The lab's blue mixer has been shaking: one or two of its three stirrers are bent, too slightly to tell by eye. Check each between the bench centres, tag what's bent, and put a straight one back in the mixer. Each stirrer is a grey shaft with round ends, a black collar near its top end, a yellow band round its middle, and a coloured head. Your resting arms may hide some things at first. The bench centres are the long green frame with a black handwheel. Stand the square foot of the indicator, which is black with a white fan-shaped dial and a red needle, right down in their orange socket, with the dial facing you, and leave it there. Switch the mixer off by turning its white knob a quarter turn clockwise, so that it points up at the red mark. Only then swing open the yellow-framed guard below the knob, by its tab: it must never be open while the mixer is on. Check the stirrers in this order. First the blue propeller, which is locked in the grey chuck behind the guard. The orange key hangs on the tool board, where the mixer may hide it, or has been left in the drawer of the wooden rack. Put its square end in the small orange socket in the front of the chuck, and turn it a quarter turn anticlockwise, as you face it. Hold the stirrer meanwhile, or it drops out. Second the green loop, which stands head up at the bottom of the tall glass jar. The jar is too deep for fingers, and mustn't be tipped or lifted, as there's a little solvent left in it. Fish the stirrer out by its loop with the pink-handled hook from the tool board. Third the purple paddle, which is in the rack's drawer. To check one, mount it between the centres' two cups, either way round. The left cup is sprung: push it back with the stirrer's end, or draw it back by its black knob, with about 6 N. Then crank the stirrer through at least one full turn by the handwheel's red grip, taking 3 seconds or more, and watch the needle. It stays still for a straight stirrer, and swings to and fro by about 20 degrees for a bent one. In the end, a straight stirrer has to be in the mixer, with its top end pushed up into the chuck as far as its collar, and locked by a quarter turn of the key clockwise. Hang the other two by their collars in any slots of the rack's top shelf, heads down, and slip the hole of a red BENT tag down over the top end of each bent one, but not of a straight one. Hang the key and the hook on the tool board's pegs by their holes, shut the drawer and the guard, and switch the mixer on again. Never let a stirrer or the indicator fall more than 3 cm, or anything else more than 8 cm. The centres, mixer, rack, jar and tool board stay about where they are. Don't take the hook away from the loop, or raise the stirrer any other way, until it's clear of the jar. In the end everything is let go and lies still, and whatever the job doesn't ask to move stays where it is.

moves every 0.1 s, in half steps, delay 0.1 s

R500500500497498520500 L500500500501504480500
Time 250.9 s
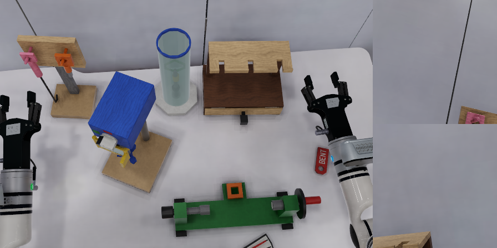C567 R569690362482493598598510519054e577650255 L414676344494477597596472499054e432649242

R500500500492498539500 L500500500502510462500
R501494494494498523500 L501488496502506476500
R502486488 L503478492
R515484492494506501475 L514484486497504504492e448456534
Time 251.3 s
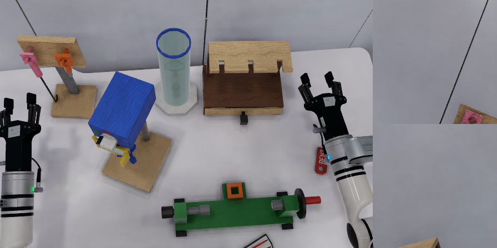C567 R567689362480493598594526521054e583650252 L416677343495478597590457495054e429646244

R514490498488512500475 L519492481496508510492
R502488498484512501485 L536508467492512513495
R500490498479512503500 L548514457490514514500
R496488499477512502500 L550514455490516513500
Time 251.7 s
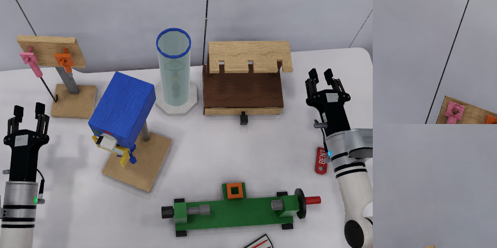C567 R568685362488501599596526512030e592650242 L422678337502483599593463492047e421640248

R497498495485508504500 L529506474495510507500
R487508490485502506500 L529506474494510509500
R493510493480502497500 L543514462491514515500
R485504491479502503500 L552518456490516514500
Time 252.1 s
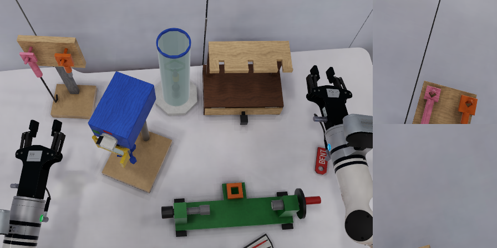C567 R568683362494513599597524503030e591653234 L430681330512490599594470485047e418636249

R478512488485500508500e497502491 L531508473493510507500
R468514485482496511500e583468526 L533506473493510507500
R508518491478496498500e610450546 L545512463491514515500
R521516493477498494500 L554516456490516514500
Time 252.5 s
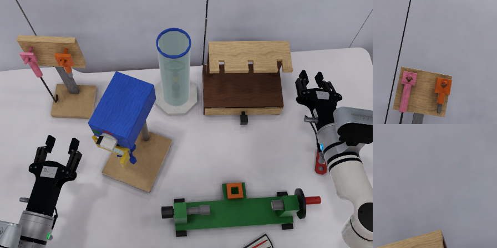C567 R563686359491526596597526502030e590653232 L439684322521498598595477479047e416634251

R510502500487498494500 L531508475493510507500
R504500499489496494500 L533508473493510507500
R495514491481494493500 L543514462492512513500
R495512493479494494500 L554516456490516513500
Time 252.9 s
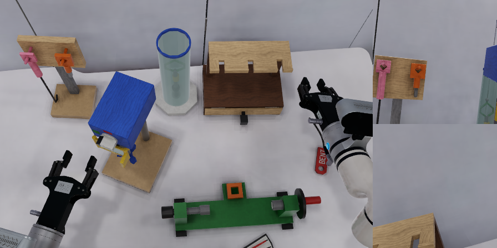C567 R564690357489539592598522502030e603644240 L447687315529507595595484472047e416632253

R502502500488496496500 L535508473493510507500
R498502498489494494500 L535508473492510509500
R493514491481492493500 L545516461490514514500
R493510493479492494500 L552518456488516514500
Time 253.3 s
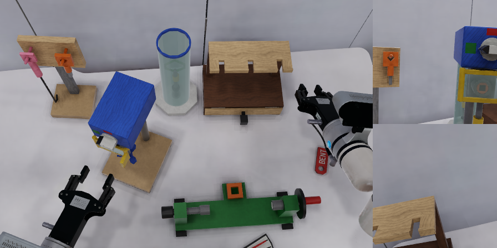C567 R563693355487551585598519503030e609636249 L456690307537516592593490464047e417631255

R493510495477494492500 L554518456488518514500
R487514492475492492500 L558520455487520516500
R485508495481492495500 L549514463490516514500
R476512496479496492500 L548516465488518514500
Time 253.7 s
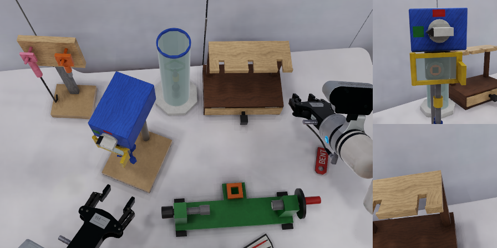C567 R560698352485566574599515506030e610625260 L466694298545528585589498454047e420629259

R463524488473498490500 L553520460487522520500
R464510496485498493500 L539512474491516515500
R456512497487500494500 L532510479490514511500
R445526487479500491500 L534514475489516516500
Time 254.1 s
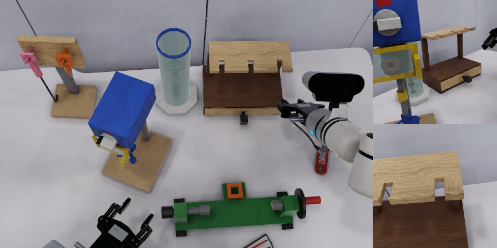C567 R555702350489577563599510505030e604619271 L475697291551540576582503443047e424626264

R433520487481500495500 L534512477491516515500
R433520489483502495500 L532510481491516515500
R434526485481502491500 L530510481491518517500
R424526483481500493500 L532510481491518515500
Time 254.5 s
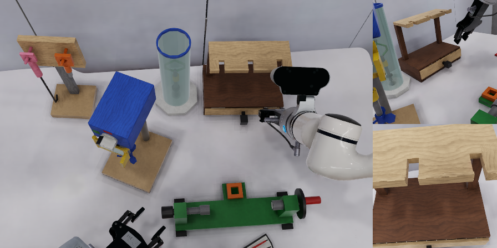C567 R544707348495585552600504502030e591619279 L481700287554551567574509434047e429621269

R447514489488500496500 L518506489494510509500
R459510491492500497500e451496514 L525508486492514513500
R463514492491502494500 L536514476487524518500
R467508493492500499500 L547512471487530520500
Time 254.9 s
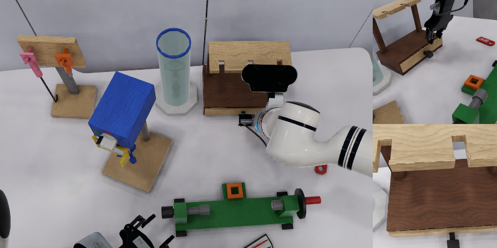C567 R535711346500590544600500501030e579619283 L486702283555561557565511425047e436615273

R483502495 L547512473487530520500
L547514471487532518500
L545514473487532518500
L545514471487532516500
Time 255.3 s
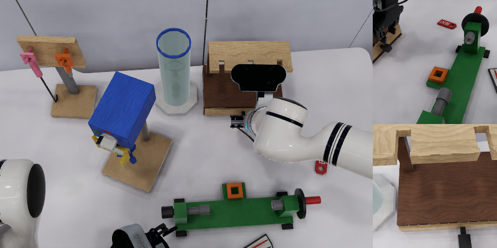C567 R532711345499591542600500501030e575619284 L495705277556574538547510412047e449603278

L541512474488530514500
L527508486492522509500
L522504489495518507500
L520506487495516507500
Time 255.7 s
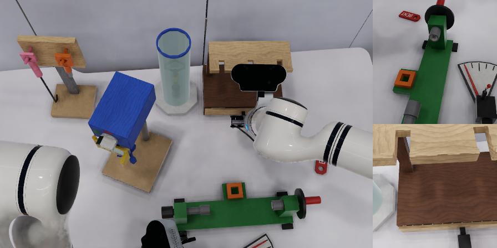C567 R532711345499591542600500501030e575619284 L502708272555581521530505405047e460594279

L520504489495516505500
L516506490495512505500
L513504494497510506500
L511502498498508502500
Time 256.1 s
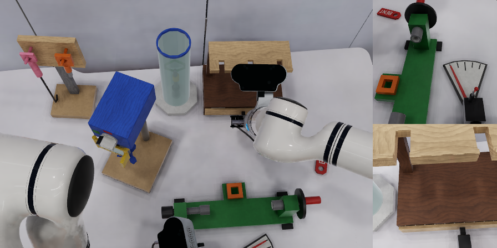C567 R532711345499591542600500501030e575619284 L505709270553584513521503402047e464590278

L509502493498508502500
L509504493497508504500
L513504494497508504500
L509502495497506504500
